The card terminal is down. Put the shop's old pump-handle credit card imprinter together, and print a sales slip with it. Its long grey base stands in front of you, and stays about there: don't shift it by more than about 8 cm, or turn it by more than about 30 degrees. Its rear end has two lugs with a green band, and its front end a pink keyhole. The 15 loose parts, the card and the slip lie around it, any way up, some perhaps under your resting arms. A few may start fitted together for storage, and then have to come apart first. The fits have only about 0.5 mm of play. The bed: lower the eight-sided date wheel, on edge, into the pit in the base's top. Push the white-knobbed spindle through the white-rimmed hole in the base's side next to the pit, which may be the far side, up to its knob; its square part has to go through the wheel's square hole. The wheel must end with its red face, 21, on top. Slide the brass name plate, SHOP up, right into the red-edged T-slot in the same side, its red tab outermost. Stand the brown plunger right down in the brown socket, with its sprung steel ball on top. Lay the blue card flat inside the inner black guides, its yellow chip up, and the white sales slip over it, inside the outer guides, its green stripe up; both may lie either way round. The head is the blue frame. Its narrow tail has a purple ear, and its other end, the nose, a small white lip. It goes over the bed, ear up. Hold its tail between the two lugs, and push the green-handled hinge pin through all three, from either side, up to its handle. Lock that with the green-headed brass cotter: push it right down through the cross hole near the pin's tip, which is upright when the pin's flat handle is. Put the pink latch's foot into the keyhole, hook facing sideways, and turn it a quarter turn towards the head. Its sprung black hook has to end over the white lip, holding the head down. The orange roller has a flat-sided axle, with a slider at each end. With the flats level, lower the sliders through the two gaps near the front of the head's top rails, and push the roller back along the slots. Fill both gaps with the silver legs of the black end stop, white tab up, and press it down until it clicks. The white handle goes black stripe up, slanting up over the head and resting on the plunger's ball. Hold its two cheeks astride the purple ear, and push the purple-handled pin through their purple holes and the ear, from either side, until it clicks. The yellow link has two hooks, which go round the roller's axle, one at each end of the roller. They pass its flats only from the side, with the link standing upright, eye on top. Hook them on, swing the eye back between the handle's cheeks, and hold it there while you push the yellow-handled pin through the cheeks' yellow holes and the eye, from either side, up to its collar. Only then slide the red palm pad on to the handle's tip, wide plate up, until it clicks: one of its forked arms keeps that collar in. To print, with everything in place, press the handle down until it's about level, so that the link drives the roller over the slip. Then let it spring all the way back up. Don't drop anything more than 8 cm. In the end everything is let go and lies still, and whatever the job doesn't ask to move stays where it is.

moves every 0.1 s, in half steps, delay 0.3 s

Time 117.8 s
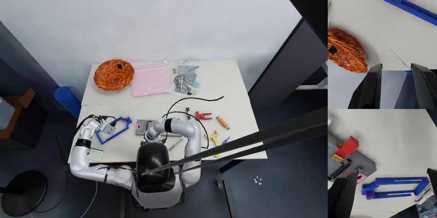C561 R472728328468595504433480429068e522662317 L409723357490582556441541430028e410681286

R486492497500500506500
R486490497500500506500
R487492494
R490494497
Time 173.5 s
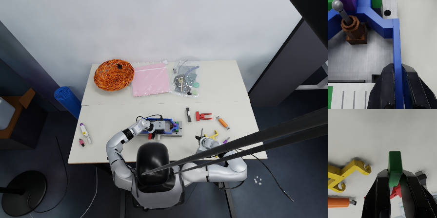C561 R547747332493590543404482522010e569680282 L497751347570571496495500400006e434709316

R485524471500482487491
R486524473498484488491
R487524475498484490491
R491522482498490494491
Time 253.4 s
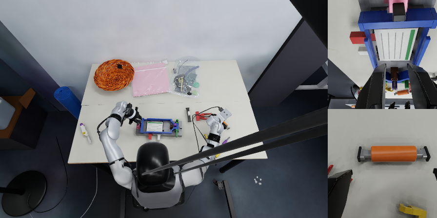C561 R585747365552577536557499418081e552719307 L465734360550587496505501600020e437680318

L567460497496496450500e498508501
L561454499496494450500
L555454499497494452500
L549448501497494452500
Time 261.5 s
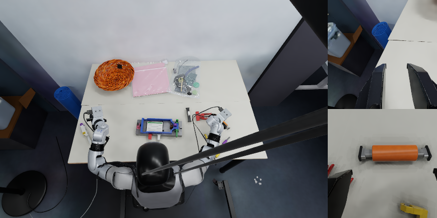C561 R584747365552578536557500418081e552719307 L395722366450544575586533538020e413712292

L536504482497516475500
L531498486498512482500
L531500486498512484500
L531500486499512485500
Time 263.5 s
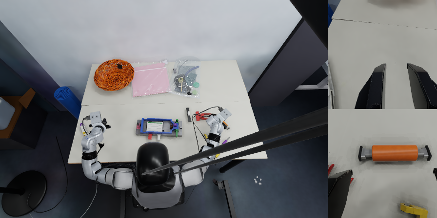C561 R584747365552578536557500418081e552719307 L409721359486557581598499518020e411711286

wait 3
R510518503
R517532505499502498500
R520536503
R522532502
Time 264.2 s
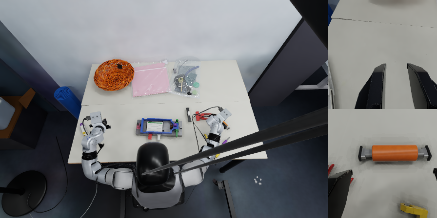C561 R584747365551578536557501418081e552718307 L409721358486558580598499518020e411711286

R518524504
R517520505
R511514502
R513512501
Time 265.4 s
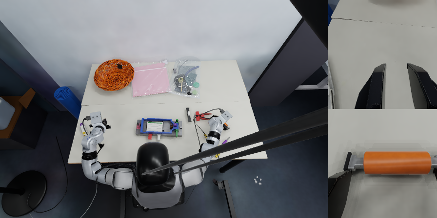C561 R589758367551579535556500417081e552715310 L409721358486558580598499518020e411711286

R504498499499500498483
R504498499499500498487
R504498499499500498487
R504498499499500498487
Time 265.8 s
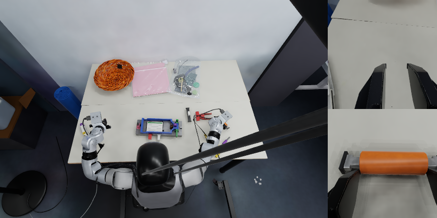C561 R590758367551578535556500417065e552715310 L409721358486558580598499518020e411711286

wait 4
R497476503 L484516491501494502505
R494452507502496499490 L470530481503490501505
R478446527508486499490 L453538477507486502505
R463452545513478500490 L446534475510484503500
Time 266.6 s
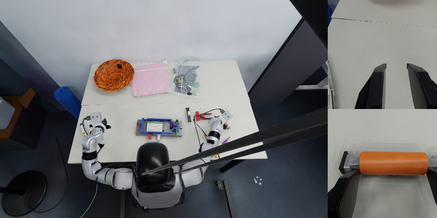C561 R590757367553578534556498417065e552715310 L409723358486559579598500518021e411712284

R463468544511478500490 L450526480510486505500
R456470548513474500490 L450526480512486504500
R450472550513472500490 L447532477512486504500
R450472548513472500490 L449534476510486505500
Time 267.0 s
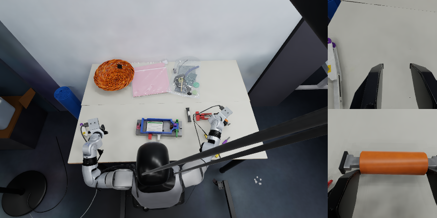C561 R586748373550575543565500424065e552713311 L400733352478558578596500527026e412716276

R445476546513470500490 L445532478510484505505
R440476546512468498490 L442538475508484505505
R442474545510472498490 L445538473508484504500
R438472544511470500490 L447538473506486504500
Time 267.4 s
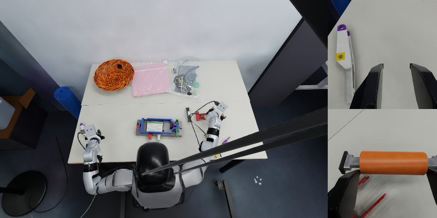C561 R578744380542571556577505436065e551712312 L391741347471555578594500535029e414719269

R431474545511466500490 L449542472506486504500
R440482535508472499490 L459534477504488505500
R436478534510470498490 L467528480501492504500
R428474535513468500490 L472524483501494504500
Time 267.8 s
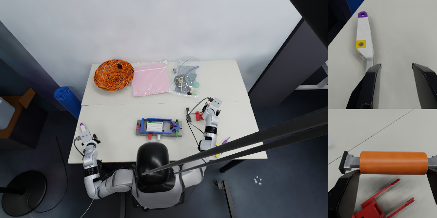C561 R569740387532567567587507452065e550711314 L383748342463552577590499544030e416722266

R436476530511472500490 L477524483501494502500
R430476530509470501490 L488514490
R424474530509466501490 L494506496
R432478525509470501490 L499504496
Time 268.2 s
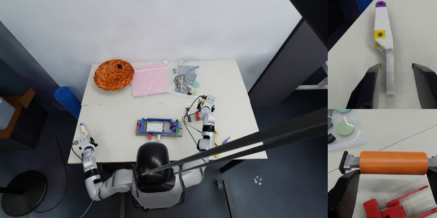C561 R559737392521563575594508468065e549710315 L378752340460550576588499547030e417723265

R432482519507470502490 L499504496
R421480518509466501490
R430478517509472501490
R426478514509470501490
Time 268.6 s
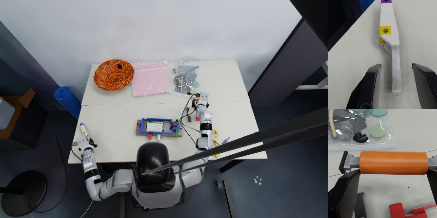C561 R550734395509561579598508483065e547709317 L378752339459550576588499547030e417723265

R418476513509466501490
R429478511507472502490
R426478508507470502490
R419478506507466502490
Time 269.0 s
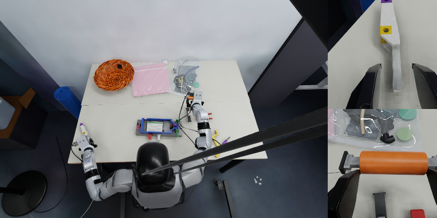C561 R538732397494558581600507502065e546708318 L378753339459550576588500547030e417723265

R429480505507470502490
R427480499507470502490
R419480496507466502490
R431480498507472502490
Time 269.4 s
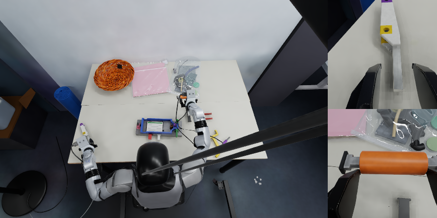C561 R527730398480556580598505521065e544707319 L378753339459550576588500547030e417723265

R430482494505470502490
R421482489504464500490
R433482491504470500490
R431486485504470500490
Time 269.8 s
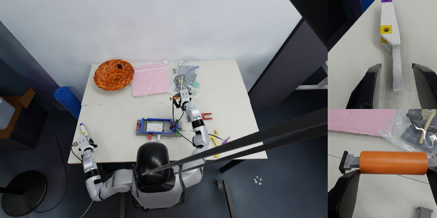C561 R517729397468556576593504537065e542706321 L378753339459550576588500547030e417723265

R424488479504466500490
R434484484505472502490
R434484482504470500490
R426486474502464499490
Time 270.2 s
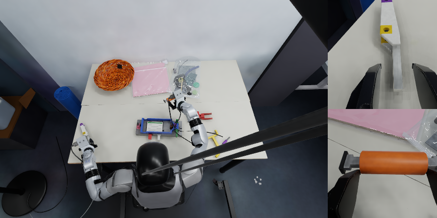C561 R504729393453556568583501556065e540705322 L378753339459550576588500547030e417723265

R439486480503472501490
R442492475502472499490
R434494467499466498490
R421496454500456496490
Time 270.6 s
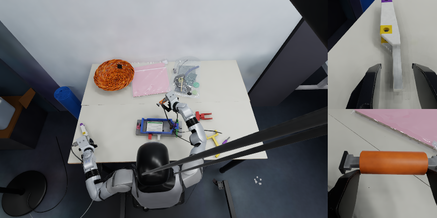C561 R495728390443557559572500569065e538704323 L378753339459550576588500547030e417723265

R422498450500454496490
R429504447498456494490
R431502445498456494490
R436504443497456492490
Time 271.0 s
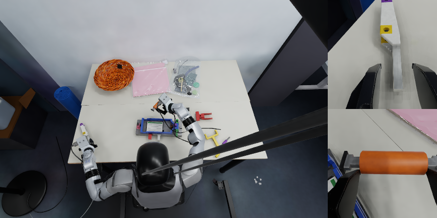C561 R484731381434562542552498585065e535703324 L378753339459550576588500547030e417723265

R442508440497456492490
R448512440497458491490
R457512448497464492490
R466506461498474494490
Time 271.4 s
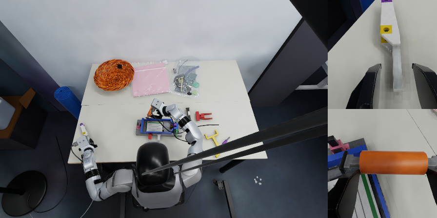C561 R476733372429567524531498595065e532702325 L378753339459550576588500547030e417723265

R471502468499478496490
R474500471499480498490
R476500475497482499490
R478498480498486501490
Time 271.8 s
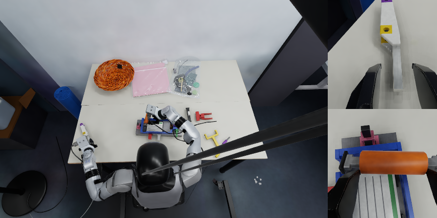C561 R471738364431572509512499599065e529702325 L378753339459550576588500547030e417723265

R483498487499492503490
R488500496501496504490
R486502497501496504490
R486506497
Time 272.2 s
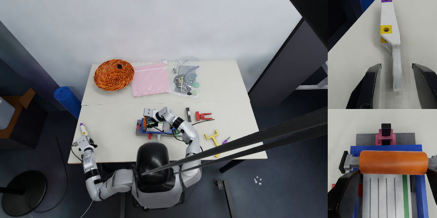C561 R470739361433574503505500600065e528702325 L378753339459550576588500547030e417723265

R486506497500496504490
R489500498
R487492500
R487490500
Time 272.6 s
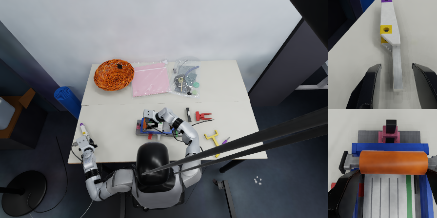C561 R469742360433575502502500600065e528703325 L378753339459550576588500547030e417723265

R487490500
R487488500
R487488500
R490488502
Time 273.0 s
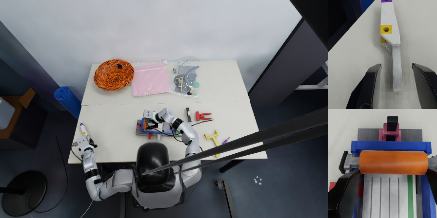C561 R469743360434575502502500600065e527703325 L378753339459550576588500547030e417723265

R494490502
R496494501
hold
hold
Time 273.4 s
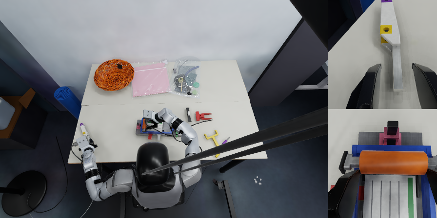C561 R468742360432574501502500600065e527703325 L378753339459550576588500547030e417723265

hold
hold
R499504498
R501508497
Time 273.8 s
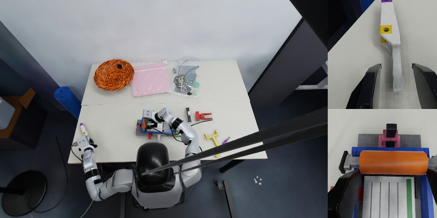C561 R468742360432573501502500600065e527703325 L378753339459550576588500547030e417723265

R501508497
R500506496
R501504497
R501504497
R502504499
R502506499
R502504499
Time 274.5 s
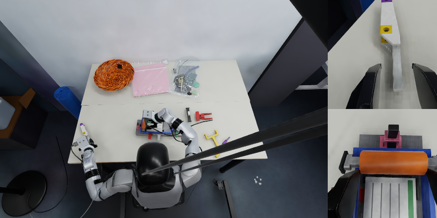C561 R468742360432573501501500600065e527703325 L378753339459550576588500547030e417723265

hold
R502506499499500498490
R502508499
R502510499
R499508498
R500508500
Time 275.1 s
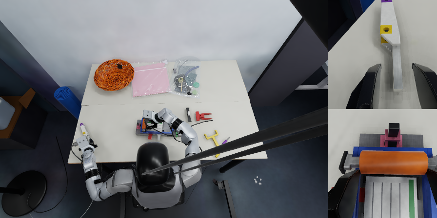C561 R468743359432573501501500600065e527704325 L378753339459550576588500547030e417723265

R500508500
R500510500
R500512500
R500514500
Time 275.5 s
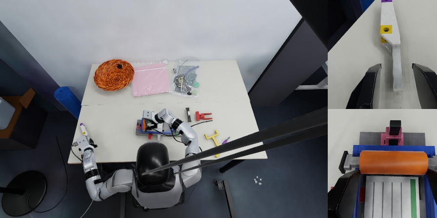C561 R468744359432573501502500600065e527704325 L378753339459550576588500547030e417723265

R500514500499500498490
R502516499
R502516499
R499516498
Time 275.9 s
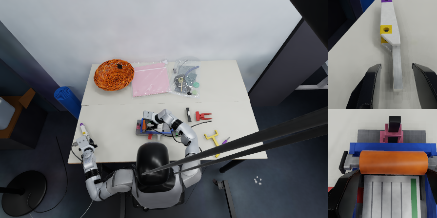C561 R468746360432573501502500600065e526705324 L378753339459550576588500547030e417723265

R500516500
R502516499
R504514499499500496490
R503514497
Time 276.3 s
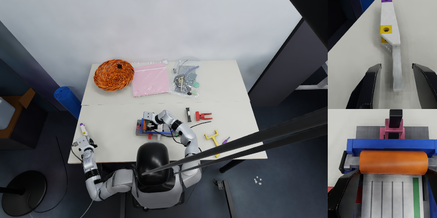C561 R468748359432574501502501600065e526706324 L378753339459550576588500547030e417723265

R506512498
R503512497
R503512497
R504512499
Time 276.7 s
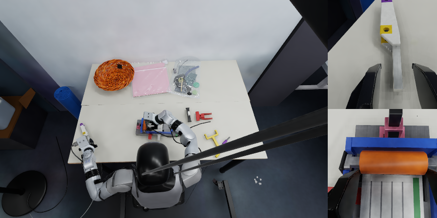C561 R468748360432573501502501600065e525706324 L378753339459550576588500547030e417723265

R506512498
R505512496
R503512497
R503512497
R506512498
R504508499
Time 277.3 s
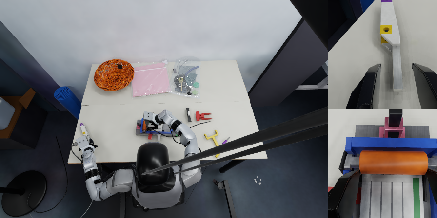C561 R468748360432573501502501600065e525706324 L378753339459550576588500547030e417723265

R502502499499500498490
R502504499499500498514
R502504499499500498505
R502504499
R502504499
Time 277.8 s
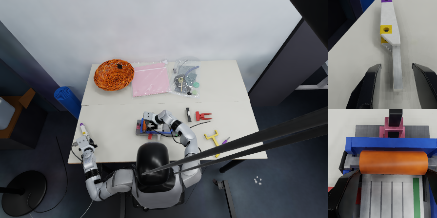C561 R468748360432573501502501600065e525706324 L378753339459550576588500547030e417723265

R502504499
R500504500499502492500
R500504500499502485500
R497504499499502481500
R497504499499504481500
